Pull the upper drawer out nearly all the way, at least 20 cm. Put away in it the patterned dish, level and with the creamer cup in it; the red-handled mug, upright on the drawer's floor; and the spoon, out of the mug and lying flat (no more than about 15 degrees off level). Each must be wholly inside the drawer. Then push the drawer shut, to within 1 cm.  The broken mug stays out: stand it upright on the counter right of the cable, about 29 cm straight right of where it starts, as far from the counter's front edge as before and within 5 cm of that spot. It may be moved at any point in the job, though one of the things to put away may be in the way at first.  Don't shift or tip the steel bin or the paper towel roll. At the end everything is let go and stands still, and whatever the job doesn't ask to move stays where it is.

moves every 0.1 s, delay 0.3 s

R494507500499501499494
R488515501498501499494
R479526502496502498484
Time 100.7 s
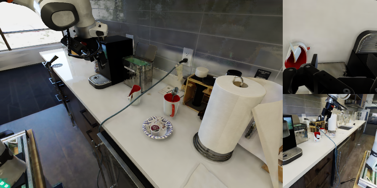C534 R441570421500595531426479564088e357483319

R473533502495503496488
R472534502494503495491
R470535501494503495486
R470534500494503495486
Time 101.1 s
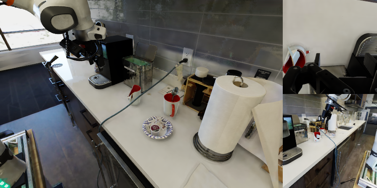C534 R437575422500596529427480565075e357483319

R471535500494503495486
R478526499496503495492
R478527500496503495486
R478529500495503495486
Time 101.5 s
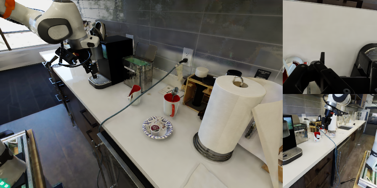C534 R428586423503597522428487568060e355483320

R474534501495503495488
R480528501496503496500
R479529501496503496486
R479530501495503496486
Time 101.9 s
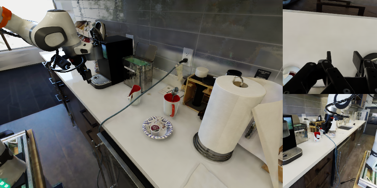C534 R420594423507598517429493570043e354483322

R476534502494503495489
R482528502496503496500
R482530502496503495488
R484533502497503495488
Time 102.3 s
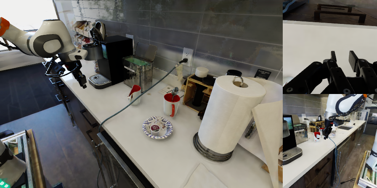C534 R412603423510599512431498572029e355483325

R481537503496504494490
R484531503497503495500
R485533505499503494490
R487536506500503493490
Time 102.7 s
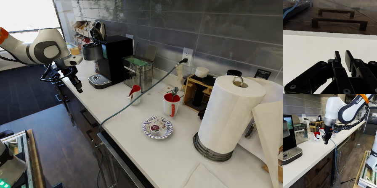C534 R405613424514599506432505573016e356484330

R485541506500503492493
R487535506500503494500
R488537508502503494495
R491539512503503492495
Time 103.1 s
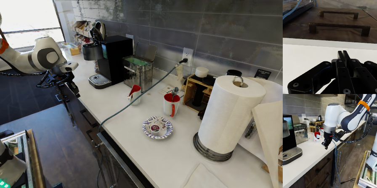C534 R399622425522598503435512575006e360485337

R492543515504504490500
R492536515503503493500
R495535516503503493500
R499531517503503491500
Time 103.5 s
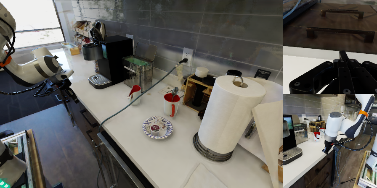C534 R395633425531595503437518576001e368487345

R501528517504503490499
R502526515504503491499
R503522513503502492499
R504516511502501494499
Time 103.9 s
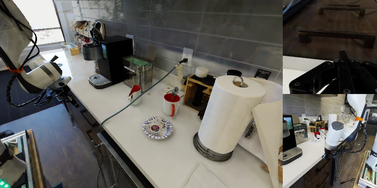C534 R393644427538592506440520578001e377492354

R505512510502501495499
R505510510502501495499
R506509509502501495499
R505510508502501495499
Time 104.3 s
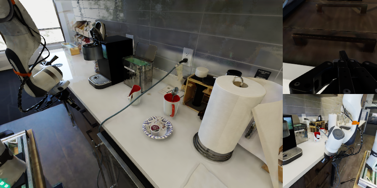C534 R392650428544590507443522579001e381496361

R504510508502501494499
R504509508502500495499
R504506507502500496499
R504504507502500497499
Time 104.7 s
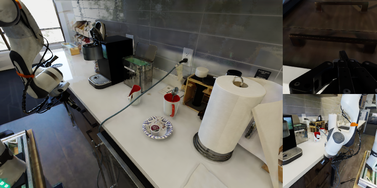C534 R392653429547588508444522580001e382498364

R506501506
R506500506
R505499505
R505499505
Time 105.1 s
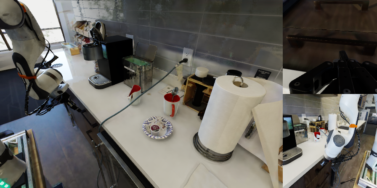C534 R392655430549587509445523580001e383500366

R503500504
R502501503
hold
hold
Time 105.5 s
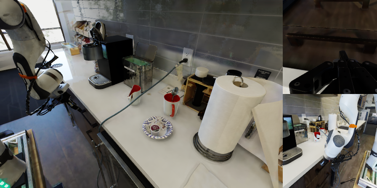C534 R393655431550586509445523580001e383500367

hold
hold
hold
hold
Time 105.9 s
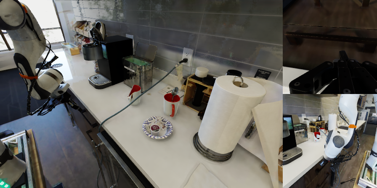C534 R393655432550586510445523581001e383501367

R502504501
R504509503
R507517505
R509523507
R508524507
R506524507
R505521507
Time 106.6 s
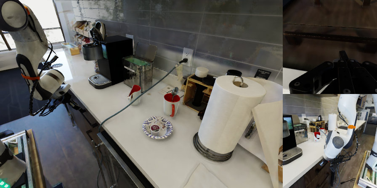C534 R395657432551586510445523580001e384502369

R504519507
R502517506
R502516505
R500511504
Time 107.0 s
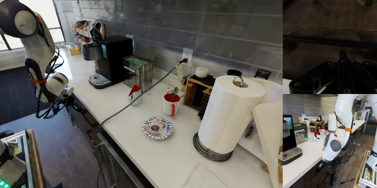C534 R398663434551586510445523580001e388507373

R500507503
R494503498499500501499
R489502493498500502499
R481502485496500504499
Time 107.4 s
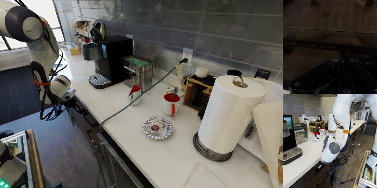C534 R399667435551586510445523580001e390511376

R473503478495500506499
R465504470493500508499
R458504464492500510499
R452503458491500511499
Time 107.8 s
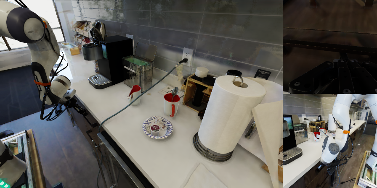C534 R398668435551586509445523580001e390511376

R450502455491499511499
R449501453492499510499
R450499453493499509499
R450498453494500509499
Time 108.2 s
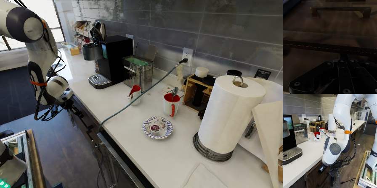C534 R392669430547588505445525580001e389510376

R451496453494500508499
R451495453495501508499
R452495453495501507499
R452494453495501507499
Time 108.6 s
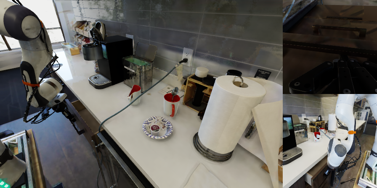C534 R381670421542591501442526578001e387509376

R452494453495501507499
R453494454496501507499
R454494455496502507499
R458494458496502507499
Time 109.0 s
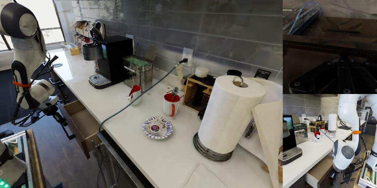C534 R370671411538592497441526576001e384507375

R462493462496502506499
R469493468497502505499
R475493473498501505499
R483493480498501504499
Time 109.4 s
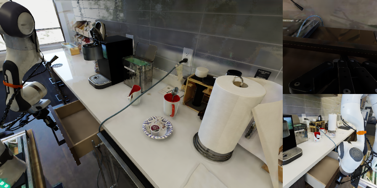C534 R359671402534594494440526576001e381506376

R488493484499501503499
R493486489499502503499
R496479492499502502499
R497464493498501504499
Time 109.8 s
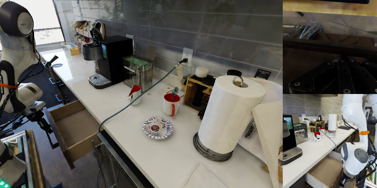C534 R354671398532594493439526575001e379506376

R499450494497500505499
R501436494497499506499
R505427493497499506499
R511442493499498502499
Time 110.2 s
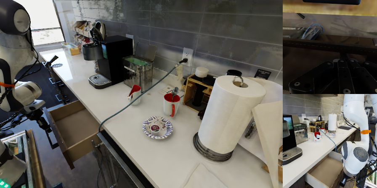C534 R353668398530595490441527576001e377503372

R516461493502497499499e448467437
R517478492503497497499
R513490491502498499499
R508496492
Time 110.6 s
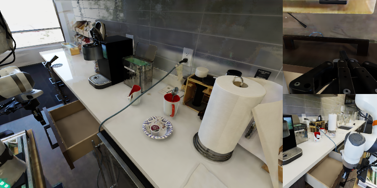C534 R350652398523596485440526575001e369491356

R505498494
R504498496
R504498497
R503498498
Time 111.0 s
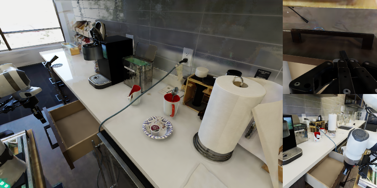C534 R353648397525596487439527575001e362488349

R502498499
hold
hold
hold
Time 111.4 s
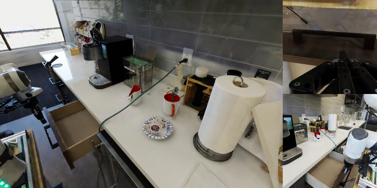C534 R354648396524596487439526575001e361487347

hold
hold
hold
hold
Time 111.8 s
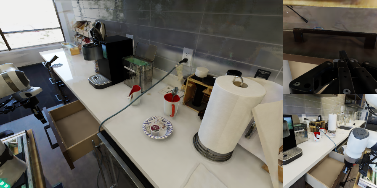C534 R354648396525596487439526575001e360487346

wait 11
R500500502
hold
hold
hold
hold
hold
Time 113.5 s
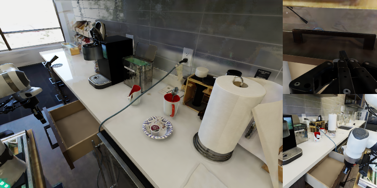C534 R353648396524596487438526575001e361487347

hold
R512486500500498499514
R523473501499497499506
R541457501499495498511
R557444500501493495500
R561446496502493494512
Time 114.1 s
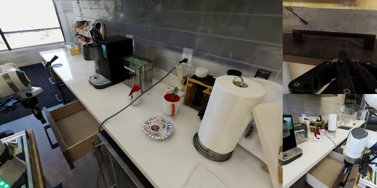C534 R353647396522596486438525575008e359487345

R558452493502493494506
R553461489501494495505
R538473487500496496500
R537480487499497498500
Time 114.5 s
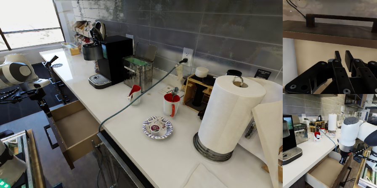C534 R366635399522596485435526571019e349484332

R539484486499497498500
R545485486498496499500
R540488487498497498500
R543489486498497498507
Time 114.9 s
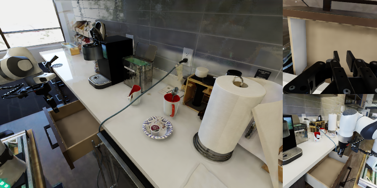C534 R379628398525596487433527569021e345484322

R545490486498496497507
R550489487498496497505
R542490490498496498500
R542490492499496498500
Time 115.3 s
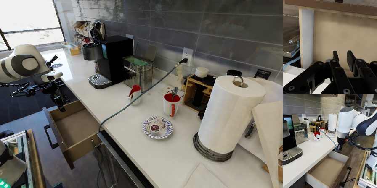C534 R390625396524596487431527567025e345484320

R544490494499496498500
R549490494499496498500
R541492496499496499500
R541494496499496499506
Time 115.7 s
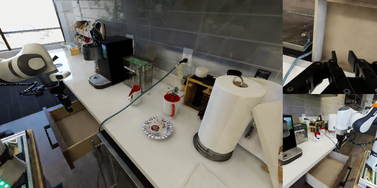C534 R402623393526596485429529565028e346484321

R543495497499496500506
R548495496499496500500
R540496497499496500500
R541497498499496500500
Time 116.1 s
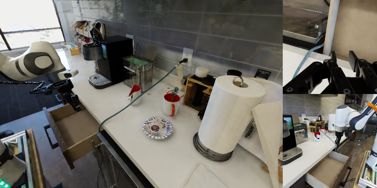C534 R414620391527595485428530562032e348484322

R543497498499496500500
R548496497499495500500
R540497498499496500500
R542498498499496500504
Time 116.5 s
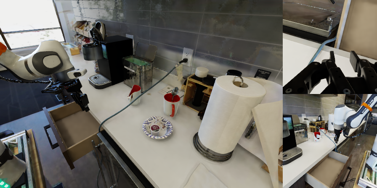C534 R426618389527595485426531560034e352484325

R543498498499496500500
R548498498499495499500
R540499498499496500500
R542499498499496500500
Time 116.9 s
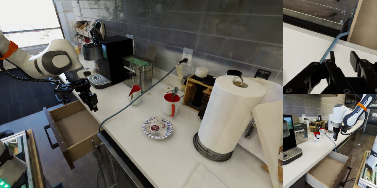C534 R437617387528595485425531558036e358483328

R544500499499495500500
R550499499499495499500
R541499499499496499500
R542500499499496500500
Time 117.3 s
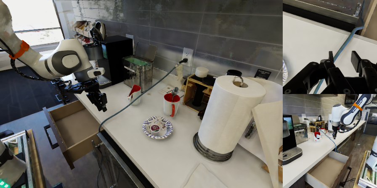C534 R449616386528595484423532556038e364484331

R544501499499495500500
R550500499499495499500
R542500499499496499500
R543501499499495499500
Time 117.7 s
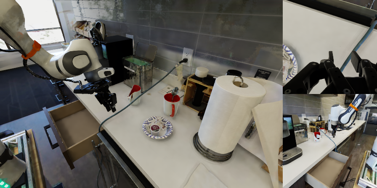C534 R461616384528595484422532553038e371485333

R545502500499495500500
R550501499499495499500
R542501500500496499500
R540502500500496499500
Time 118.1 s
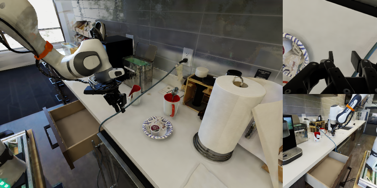C534 R473616382529594483420533551038e378486335

R536502502500496500500
R534501502500496500500
R531500502500496500500
R526500502500497500500
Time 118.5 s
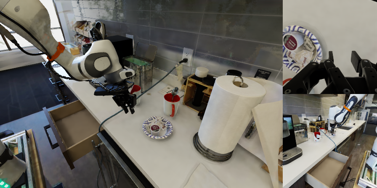C534 R484616381529594483419534548038e385489337

R518499503
R515499504
R512498504
R512498503500498500500
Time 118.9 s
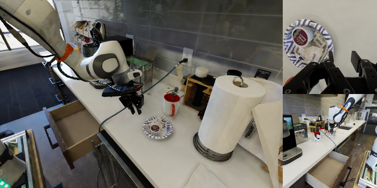C534 R492617380530594483418534546038e390491338

R512498502
R512498501
R511498501
R508498501
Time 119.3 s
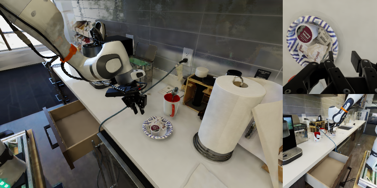C534 R496617380530594484418535545038e392492339

R505498502
R503498503
R502498503
R501498502
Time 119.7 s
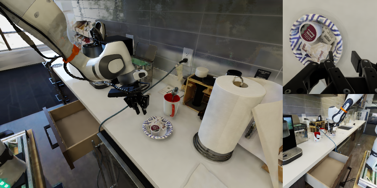C534 R498617380531594484418535545038e394493339

R500499502
hold
R498500501
hold
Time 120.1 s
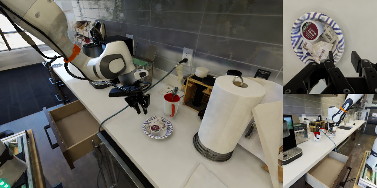C534 R499617380531594484417535544038e394493339

hold
hold
hold
hold
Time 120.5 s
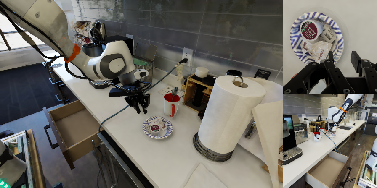C534 R499617380530594484417534544038e394493339

R502506499
R503512499
R506521499
R510527499
R513530500501501498500
R516531500
